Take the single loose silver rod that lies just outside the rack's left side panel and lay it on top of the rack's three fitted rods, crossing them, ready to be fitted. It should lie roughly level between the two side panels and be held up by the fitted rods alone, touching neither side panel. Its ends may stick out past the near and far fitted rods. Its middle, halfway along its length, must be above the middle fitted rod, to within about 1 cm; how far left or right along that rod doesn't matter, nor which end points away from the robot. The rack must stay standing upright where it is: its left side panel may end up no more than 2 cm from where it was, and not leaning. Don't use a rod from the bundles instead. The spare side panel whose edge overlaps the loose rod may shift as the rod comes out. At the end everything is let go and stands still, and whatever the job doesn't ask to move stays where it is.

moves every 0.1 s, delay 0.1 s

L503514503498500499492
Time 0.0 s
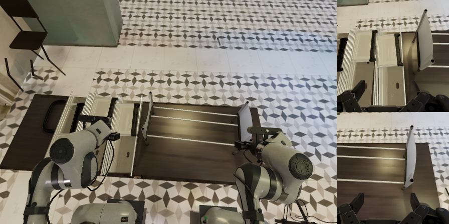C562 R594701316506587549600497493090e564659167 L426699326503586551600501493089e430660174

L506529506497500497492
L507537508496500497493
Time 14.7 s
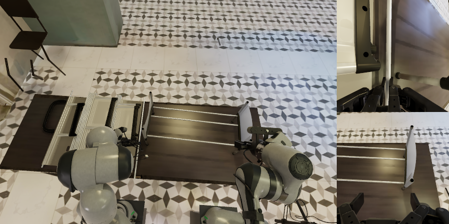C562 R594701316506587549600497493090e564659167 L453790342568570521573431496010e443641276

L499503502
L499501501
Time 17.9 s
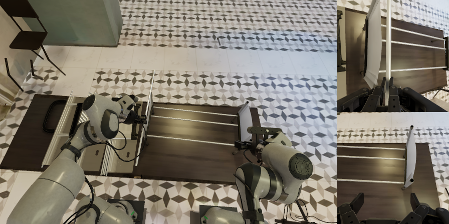C562 R594701316506587549600497493090e564659167 L471715347549586517587452491010e419633221

L528495522502497510490
L535494523503497511490
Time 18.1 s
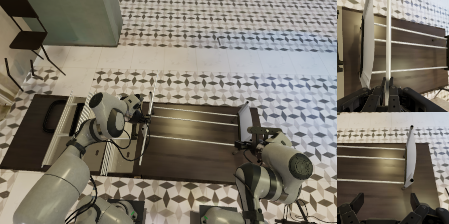C562 R594701316506587549600497493090e564659167 L475716349546587516589454491010e420633223

L529493521503497510490
L531497522504497510490
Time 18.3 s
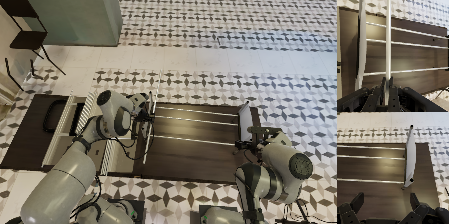C562 R594701316506587549600497493090e564659167 L480716350544588516590457491010e422632226

L532500523504497510490
L536503524504497511490
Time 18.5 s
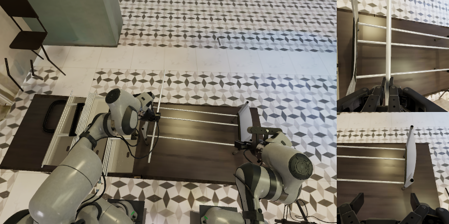C562 R594701316506587549600497493090e564659167 L485717351542590515591459491010e425631229

L529501521504497509490
L529507521504497510490
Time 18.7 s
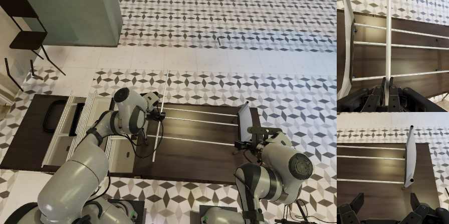C562 R594701316506587549600497493090e564659167 L492719353538591515593464490010e428631233

L527514521504498511490
L529519521504498512490
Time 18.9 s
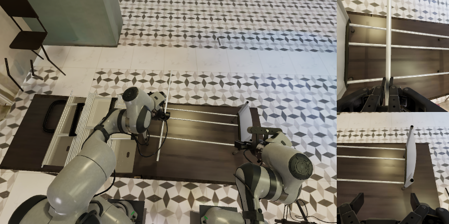C562 R594701316506587549600497493090e564659167 L495721354535592515594466490010e430631236

L524514520504498509490
L521519519505497507490
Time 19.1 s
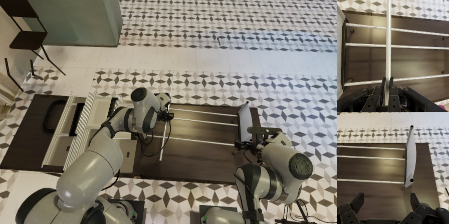C562 R594701316506587549600497493090e564659167 L499725355531594514595470490010e433631240

L517524518505497506490
L515530516505497506490
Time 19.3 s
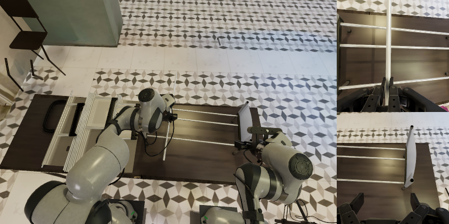C562 R594701316506587549600497493090e564659167 L503729356528595514596473490010e436631243

L512523514505498505490
L509526512505498504490
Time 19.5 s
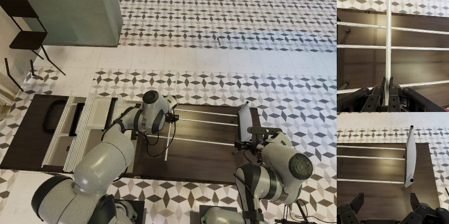C562 R594701316506587549600497493090e564659167 L505736357526595514596475490010e439632248

L507529511505498503490
L505534509505497502490
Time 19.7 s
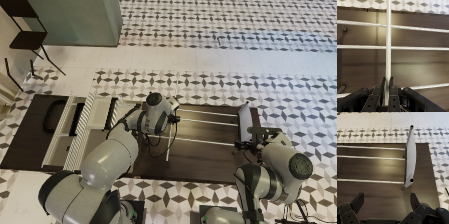C562 R594701316506587549600497493090e564659167 L507740358525596514597476490010e440632250

L504526507505498501490
L504525505504498501490
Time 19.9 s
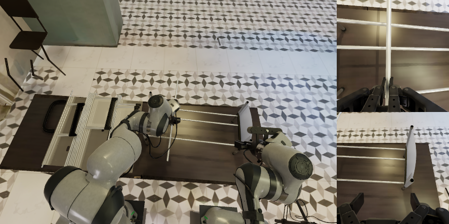C562 R594701316506587549600497493090e564659167 L507747359524596515597478490010e443633254

L505521505504498500490
L505518505504498499490
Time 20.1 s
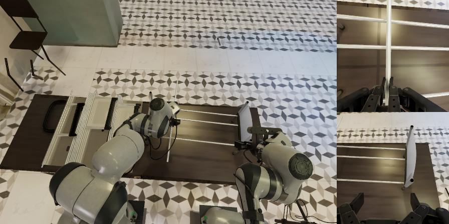C562 R594701316506587549600497493090e564659167 L507751359523596515597478490010e444634255

L505511504504498499490
L505509504504499498490
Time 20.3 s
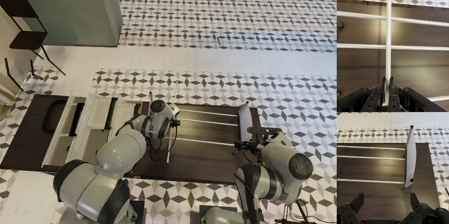C562 R594701316506587549600497493090e564659167 L507755359522596515597479491010e446634257

L506506504504499498490
L506505504504499498490
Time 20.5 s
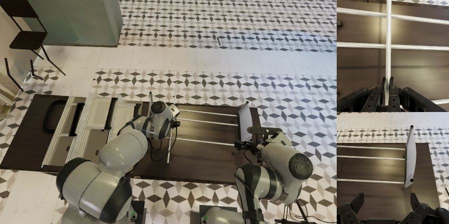C562 R594701316506587549600497493090e564659167 L507758359522596515597479491010e447635259

L505503503504500498490
L505502503504500498490
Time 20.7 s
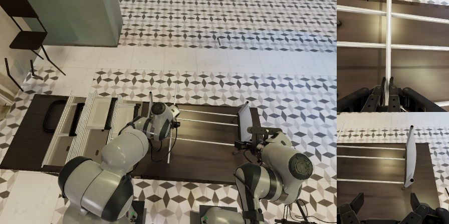C562 R594701316506587549600497493090e564659167 L507760359522596515597479492010e447635260

L504501504504500498490
L504501503504500499490
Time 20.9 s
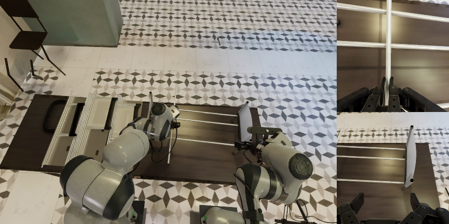C562 R594701316506587549600497493090e564659167 L508761359522596516597479492010e448636261

L503503502503500499490
L503503501503500499490
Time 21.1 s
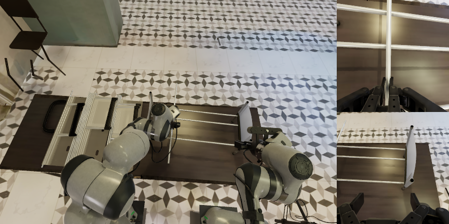C562 R594701316506587549600497493090e564659167 L508762360522596516597479492010e448636261

L503502501503500499490
L503501501
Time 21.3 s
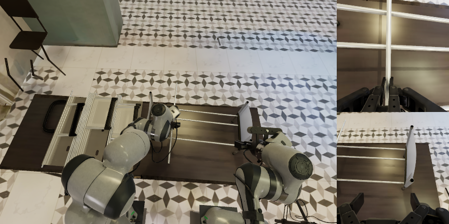C562 R594701316506587549600497493090e564659167 L508762360522596517597479492010e448636261

L503500500
L502499500
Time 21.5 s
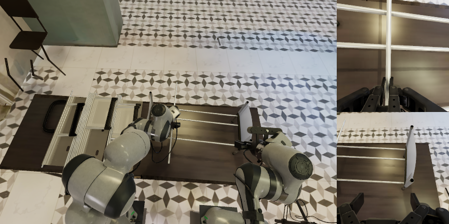C562 R594701316506587549600497493090e564659167 L508762360522596517597479492010e449636261

L502499500
L502498500
L502498500
L502498500
L502498500
L502498500
L502498500
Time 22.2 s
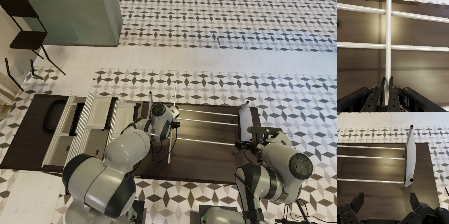C562 R594701316506587549600497493090e564659167 L508763360523596517597479492010e449636261

L501498500
hold
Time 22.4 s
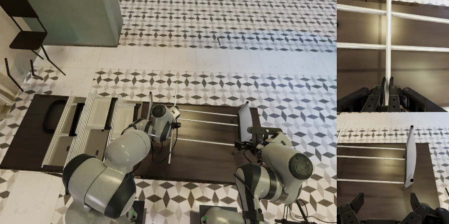C562 R594701316506587549600497493090e564659167 L509763360523596518597478491010e449636261

L498498500
L497498500
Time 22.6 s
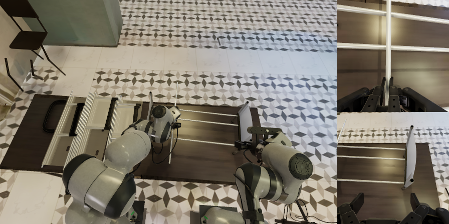C562 R594701316506587549600497493090e564659167 L509763360523595519597478491010e449636261

L497498500
L497498499500500500528
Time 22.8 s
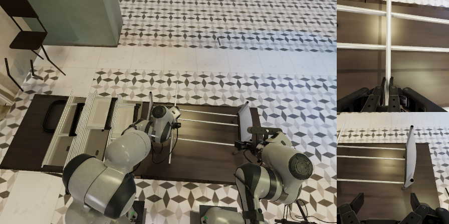C562 R594701316506587549600497493090e564659167 L509763360523595519597478491010e449636261

L498498499500500500528
L498498499500500500528
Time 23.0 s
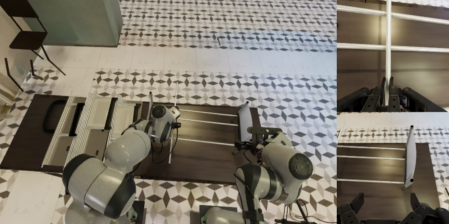C562 R594701316506587549600497493090e564659167 L509763360523595519597478491015e449636261

L500497500500500500518
L501495501500501500506
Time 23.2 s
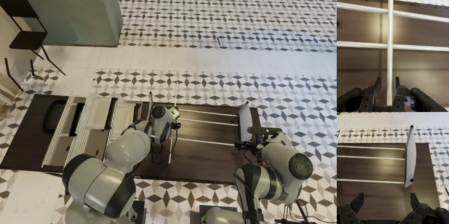C562 R594701316506587549600497493090e564659167 L508764360523596518597478492038e449636261

L502494502
L502494502
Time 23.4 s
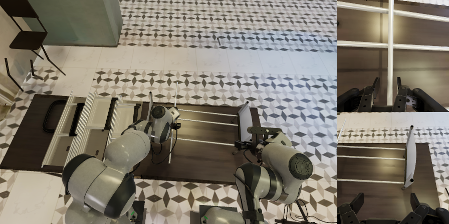C562 R594701316506587549600497493090e564659167 L508764360523596518597478491038e449636261

L502494502
L502494502
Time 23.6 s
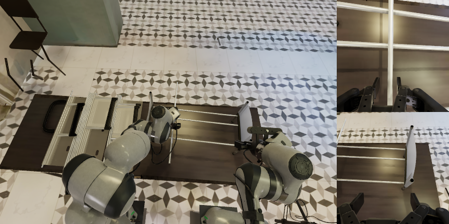C562 R594701316506587549600497493090e564659167 L508763360523596518597478491038e449636261

L502494502
L502494502
L502495502
L502483499
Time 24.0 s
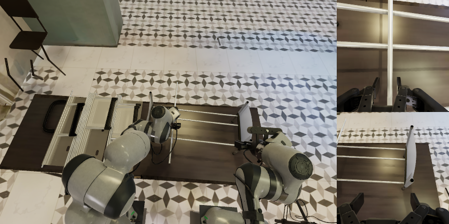C562 R594701316506587549600497493090e564659167 L508763360523595519597478491038e448636261

L501473497
L500457493
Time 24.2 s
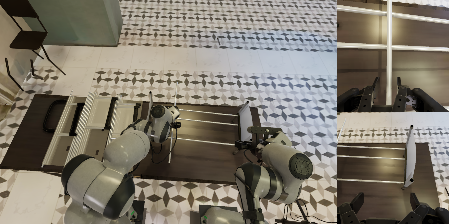C562 R594701316506587549600497493090e564659167 L509760360524595519597478490038e447635260

L498444491
L496439490
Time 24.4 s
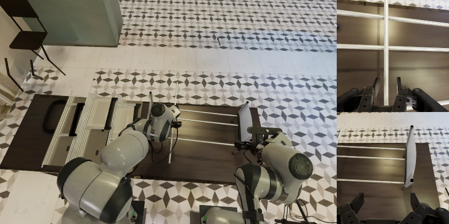C562 R594701316506587549600497493090e564659167 L510754359525595518597477489038e445634256

L494439490
L492459493500497502500
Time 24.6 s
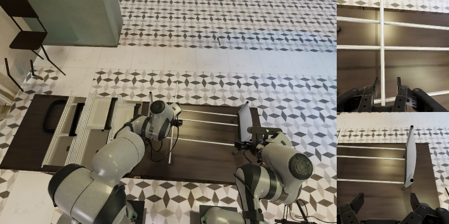C562 R594701316506587549600497493090e564659167 L510746358526595518596476488038e443633252

L492479497500497502500
L492496500499497503500
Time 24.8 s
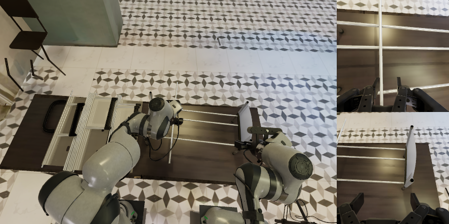C562 R594701316506587549600497493090e564659167 L510738356527595519596475488038e440632248

L493506501499497504500
L493508502499497504500
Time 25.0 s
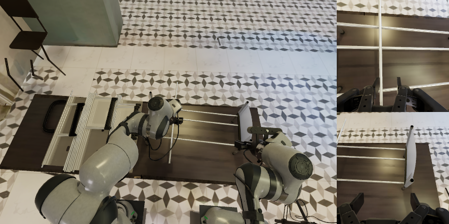C562 R594701316506587549600497493090e564659167 L510736356527594519596475488038e439631246

L494507502499497503500
L494507502499497503500
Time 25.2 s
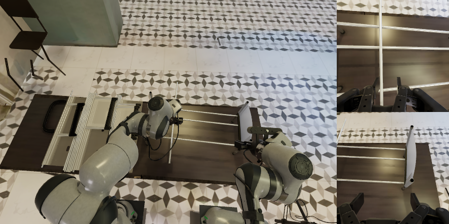C562 R594701316506587549600497493090e564659167 L509737356527595519596475488038e439631246

L494507502499497503500
L494507502499497503500
L494507503499497503500
L494507503499497503500
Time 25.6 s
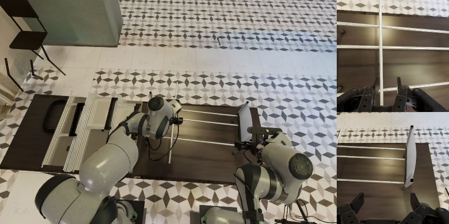C562 R594701316506587549600497493090e564659167 L509737356526595519596475488038e439631246

L496506502499497503500
L497506502499498503500
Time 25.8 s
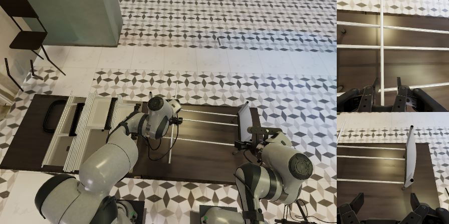C562 R594701316506587549600497493090e564659167 L509737356526595519596476489038e439631246

L498505502500498503500
L498505502
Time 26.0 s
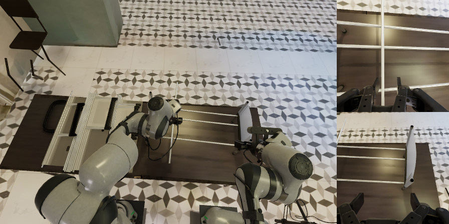C562 R594701316506587549600497493090e564659167 L508737356525595519597476489038e439631246

L498505502
L499505502
